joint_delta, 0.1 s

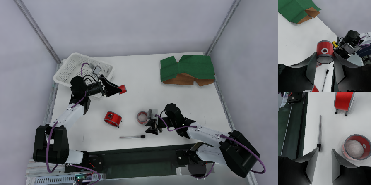R joints 37 69 22 14 -45 -18, 162 -46 81, 4 92 -39, 99 -10 -13, 35. L joints -8 86 48 39 64 -43, 335 94 248, 30 -96 0, -71 -22 67, 41. Camera -85 13 959, 48 -3 -88, -6 -100 0

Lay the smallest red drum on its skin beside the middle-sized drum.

R431493545490386583508 L493498500498502500459
